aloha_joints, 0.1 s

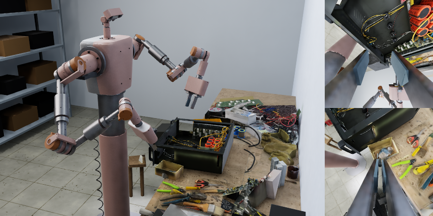R joints 122 -49 -95 -103 69 103 -33, 424 -374 169, 28 42 -87, 83 -55 0, 5. L joints -149 -106 134 -66 -56 108 -117, 495 4 261, -22 -30 -93, 81 -58 0, 38. Camera 941 -1678 879, -32 88 -34, 94 34 0
[-2.601, -1.843, 2.346, -1.145, -0.974, 1.878, -2.036, 0.49, 2.126, -0.860, -1.661, -1.794, 1.196, 1.798, -0.570, 0.06]

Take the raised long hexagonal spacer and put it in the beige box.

[-2.601, -1.843, 2.346, -1.145, -0.974, 1.878, -2.036, 0.49, 2.126, -0.862, -1.663, -1.786, 1.198, 1.797, -0.576, 0.02]
